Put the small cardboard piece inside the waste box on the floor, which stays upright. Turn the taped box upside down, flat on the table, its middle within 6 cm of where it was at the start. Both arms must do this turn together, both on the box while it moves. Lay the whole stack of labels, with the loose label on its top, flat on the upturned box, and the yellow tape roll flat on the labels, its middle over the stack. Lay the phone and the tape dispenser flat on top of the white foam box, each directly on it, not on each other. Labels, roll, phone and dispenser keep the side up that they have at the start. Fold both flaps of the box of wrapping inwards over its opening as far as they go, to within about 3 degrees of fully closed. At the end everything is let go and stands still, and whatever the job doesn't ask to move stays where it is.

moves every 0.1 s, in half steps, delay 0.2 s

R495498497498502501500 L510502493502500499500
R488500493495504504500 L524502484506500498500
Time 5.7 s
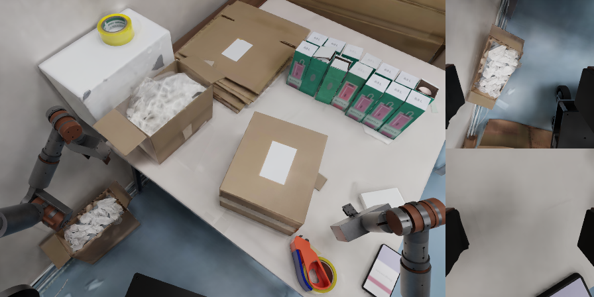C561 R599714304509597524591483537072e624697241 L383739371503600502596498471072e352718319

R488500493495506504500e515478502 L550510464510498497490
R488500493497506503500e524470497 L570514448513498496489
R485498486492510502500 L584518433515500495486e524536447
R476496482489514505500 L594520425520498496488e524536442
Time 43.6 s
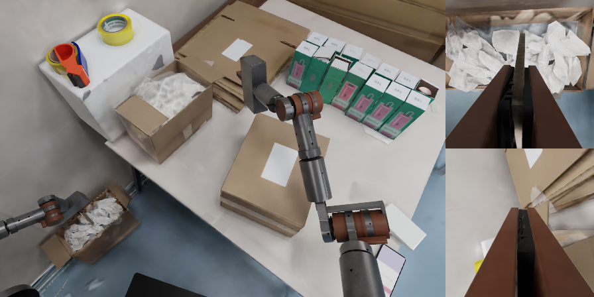C561 R515664411471545584514589457000e568668289 L340812341492598516571494570004e295715276

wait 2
R495512504 L496512501
R490524509 L490526503502500501496
R479554519 L484550503505502503496
R469580528 L478570504505502503496
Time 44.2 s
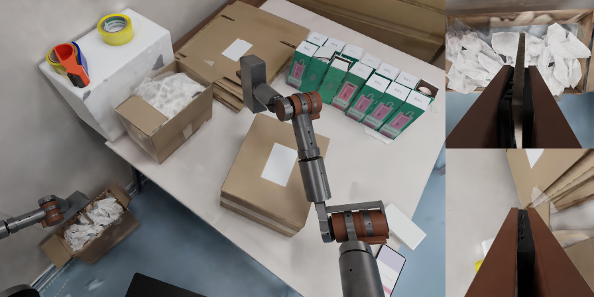C561 R515664411471545585513589457000e567669289 L339814342492598517571494570004e296716276

R460596535 L476576503506500505496
R455604539 L472580504506500505496
R452580542500500500500 L478578504505500503496
R453554544 L474576504506500505496e545530489
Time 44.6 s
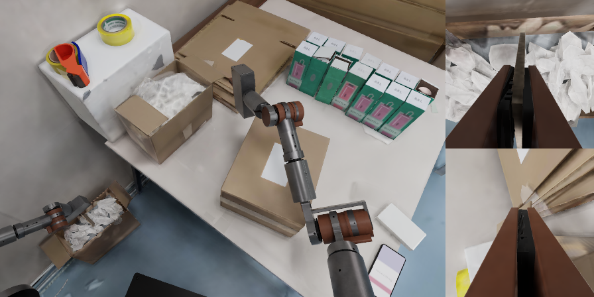C561 R507685420471544585514590458000e557669289 L334831343490597522572492569004e301720273

R460522539502500501500 L482556503e536524489
R467498535506500505500 L487536500502500501497
R484462522508500506500 L498516501502500501527
R481442506507500510500e496506499 L499504498500498500527
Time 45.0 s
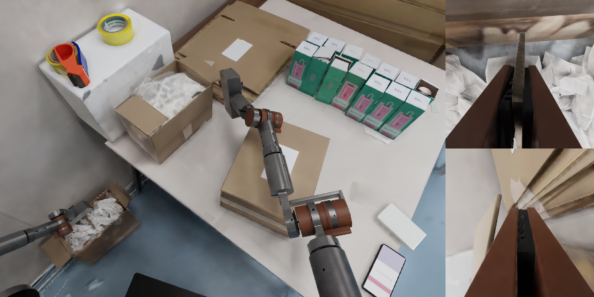C561 R501690430472541587515591462000e544661290 L330843345488596526573490568004e308724272

R491432498509498503500 L500500500500500500512
R489430493509496502500
R482444482504494501500
R476444476502492499500
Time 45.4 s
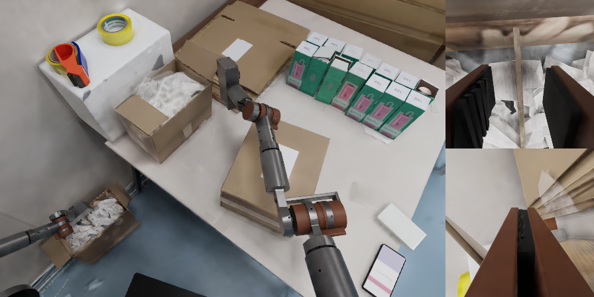C561 R497677429468535588510594467000e542659290 L330843344488596526572491568031e309725272

R467454466502488499500 L508486498
R460472458500486500500 L514472498
R457492454498488499500 L530440495
R456510453493490496500 L543412491
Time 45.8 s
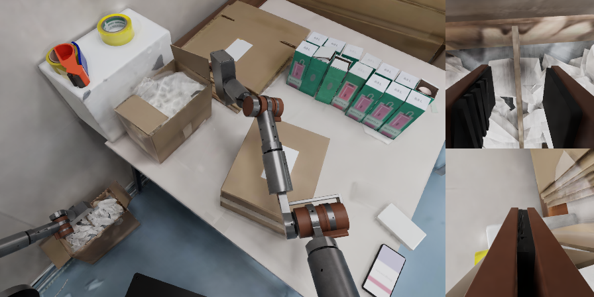C561 R491667423462534586514594469000e544664290 L331842344487596526572491569031e308725271

R459522456490494495500 L563400494499498496500
R461528462490496495500 L577396493498498492500
R469534472493498496500e501506498 L588406492497496489500
R477536480493500496500e504506499 L601412495495492485500e532520503
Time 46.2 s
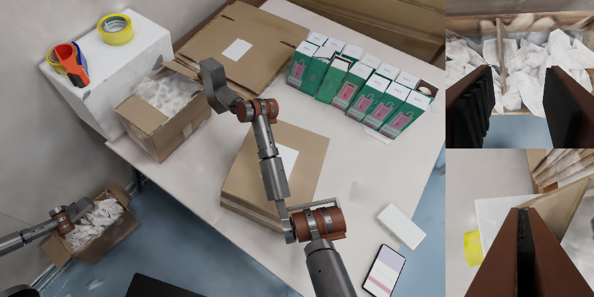C561 R482670414458540581518592464000e544669288 L342823342488596525571491569031e306723268

R488534489 L605416493493492483500e547526509
R498526499 L608416497492492481500
R500516500 L606416497493494483500
R499504498 L608414497495494485500
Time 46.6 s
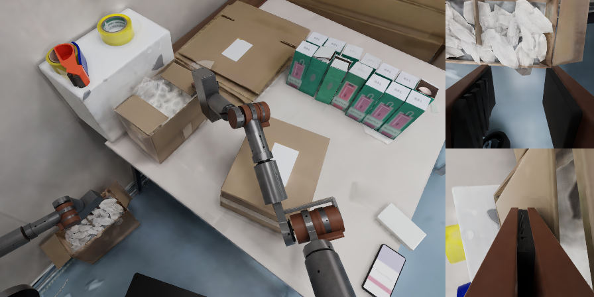C561 R478677410458544579520590461000e544670288 L365801340499598519565487575031e314727270

R503490497 L608416490496494487500e582530515
R505478496 L608420484498496486500e591528510
R510454493 L611420479502496487493
R515434489 L609424473503498491493
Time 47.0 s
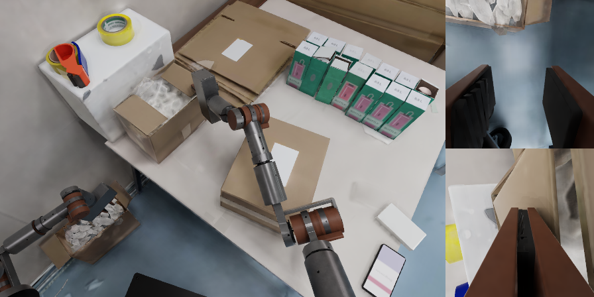C561 R478676409458545579521589460000e545670288 L388783338508598515560483578031e331733273

R513444494e519474509 L612424464503500491491
R508464498e517480507 L608424463506500492492
R504482499 L618426456505496490491
R500494500 L616426455503498491493e610476471
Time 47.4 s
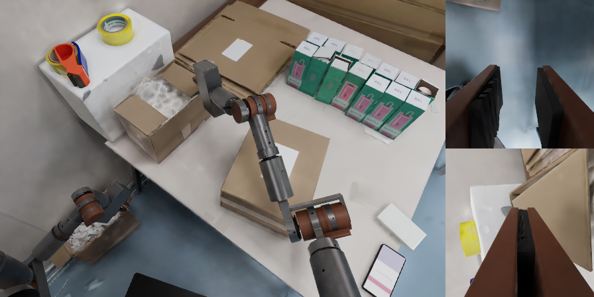C561 R481665407458545579521589460000e547667289 L411767332513597520560476577019e359736267

L609424459506502492493
L607424461508500493495
L600430464507502494500e533490553
L589436469507504496500e531488562
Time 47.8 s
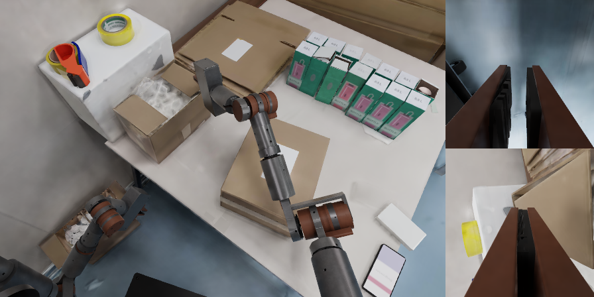C561 R481665407458545579521589460000e548666290 L431753324517596523557471577008e384733259

L563456481507502496493
L538472488503502497493
L517488493e504496526
Re509496502 L504496501e495500518
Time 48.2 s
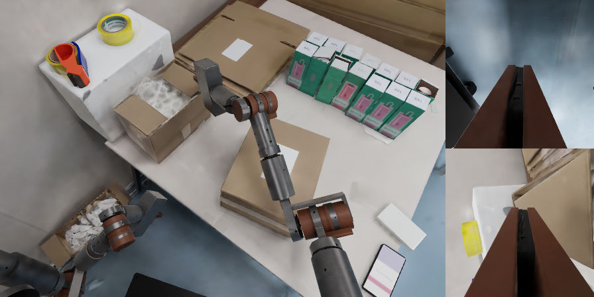C561 R481665407458545579521589460000e548666290 L447742318520594527556466575000e390730268

Re511496501
hold
hold
hold
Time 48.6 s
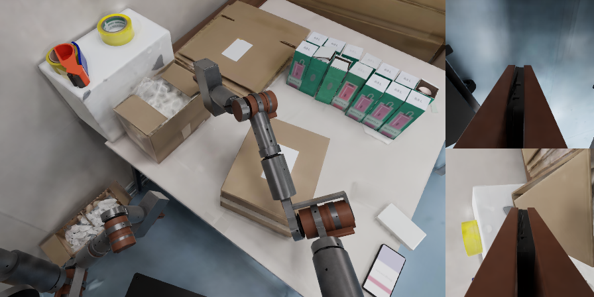C561 R481665407458545579521589460000e549665290 L449741317521594527556466575000e391730270

R514500490502498499514 L508492500
R527500479506494498506 L515486500504500499500
R554502459511488495500 L523474501505500496500e506492540
R578506441512484492500 L530466501503500497500e512488553
R596506429515482489507 L540456507507500496500
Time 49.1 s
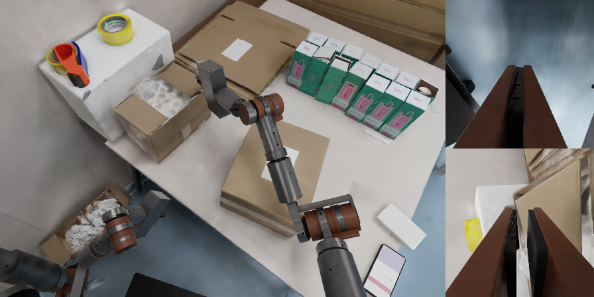C561 R485664404456542579523591464005e556670288 L451738317521594528556465575000e393729272

R608506421517480488508 L547450505508500493500
R612508420517480488508 L555442502508500493500e540468549
R612514422515480489505e614552436 L559436503508500493500e540458569
R612510420515480489507e606544428 L563432508510502493500
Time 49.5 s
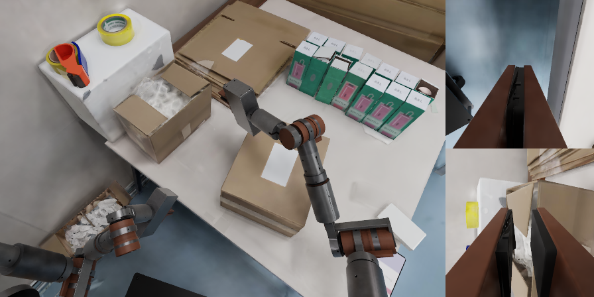C561 R507664385446536576536592483014e584684279 L462727318525591533554459573000e400723282

R609512419517480488506 L564434510510500491500
R609514419515480489507 L564440512509500489500
R607510418515480489505 L564442518509500489500
R607510420515480489506 L564456527506500486500e516458554
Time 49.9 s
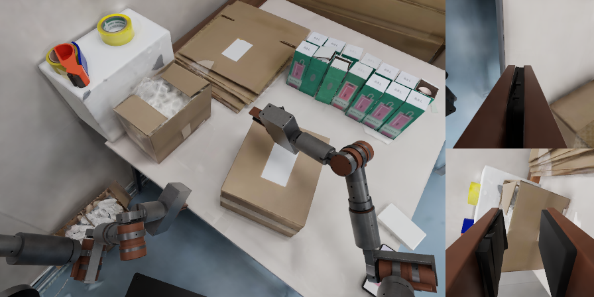C561 R530665367436531571546589503025e607690263 L475714320531587539551451570000e408714294

R609512419515480489505e573510411 L569468535503502482500e505470544
R611508418515480489507e561508413 L559486551501502481500
R607512420514480490506 L550498562499500482500
R605518420517478488508 L546508570497500484500
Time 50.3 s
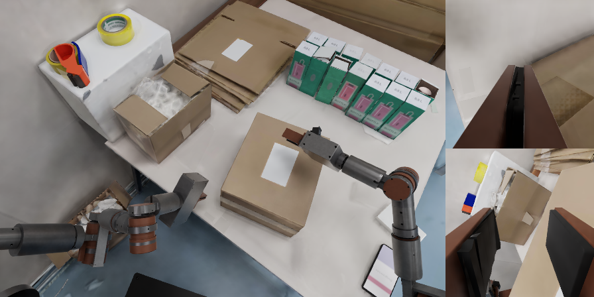C561 R550665351428527564551584521033e622692247 L488707325541582540546443568000e410707303

R601532419519474488507 L543512575498500486500e468488554
R584568433523468485531 L536514577498500488500e465482563
R568596448526464484529 L534512579500500487500
R539614469527464486509e470540503 L530512572499500490500
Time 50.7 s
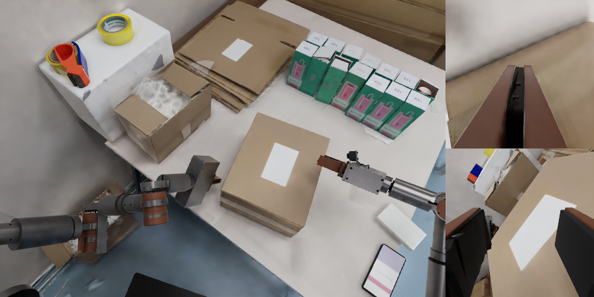C561 R574672332418527551553569549062e630694231 L500709342552576538539439569000e405706312

R517628488526466484500e459538525 L528510565499500490500e479480540
R502616499523470487500 L523508556500500492500e479478542
R501608502522474489500 L519508549500500494500
R501574502515482493500 L513506536
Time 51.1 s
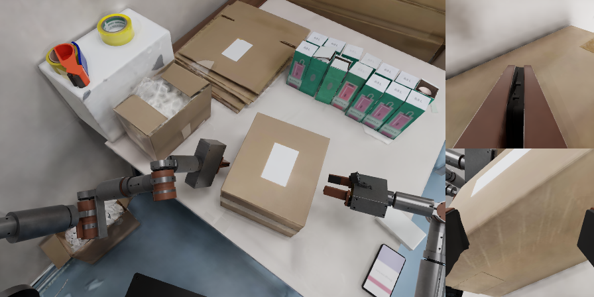C561 R580696327411529536546552572072e626700231 L506712355558572538534437569000e401703319

R501540502507488496500 L509502522499500496500
R501518502503494497500 L505502511e489490518
Le492490515
hold
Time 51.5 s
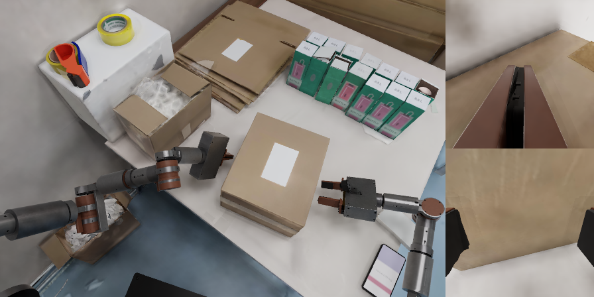C561 R581710328409531527538541583072e622701237 L509713361560570537532436570000e399701322

hold
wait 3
R493498504 L509498495
R487498506 L519498492
R485498507 L524498491
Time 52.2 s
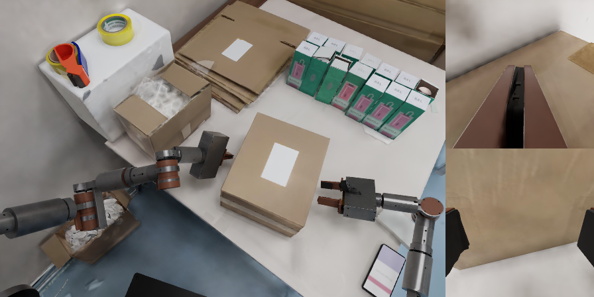C561 R580710328409531527538542583072e622701237 L509713362560571537532436570000e399700323

R486498508 L526498488
R486498508 L524496489
R485498507 L522496489e514484504
R492498502 L513498494e506488507
